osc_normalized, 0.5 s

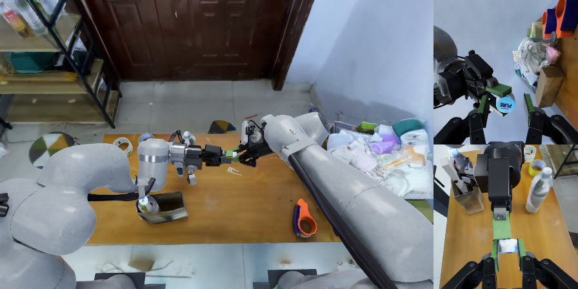R 462 -115 292, 6 69 -72, 100 -9 0, 30. L 455 -94 283, -11 -99 0, 0 0 -100, 55. Camera 64 -24 1108, 48 -2 -88, -2 -100 2

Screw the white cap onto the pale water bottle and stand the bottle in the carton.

[0.006, 0.000, 0.001, 0.000, 0.000, 0.000, 0.56, -0.006, -0.003, 0.002, 0.002, 0.002, 0.001, 0.55]
